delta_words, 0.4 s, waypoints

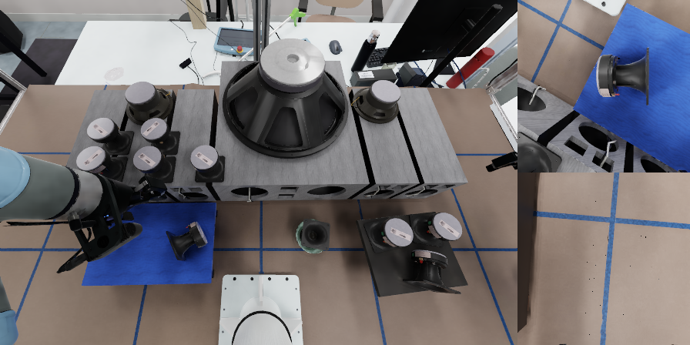R 817 624 284, 3 100 0, 100 -3 7, 87. L -262 489 120, 9 99 15, -84 15 -53, 87. Camera 811, 1 92 39, 100 -1 0

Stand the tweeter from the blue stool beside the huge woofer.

R open 1 L right 28 down 109 away 18 tipnear 10 cw 23 tipleft 18 close 1
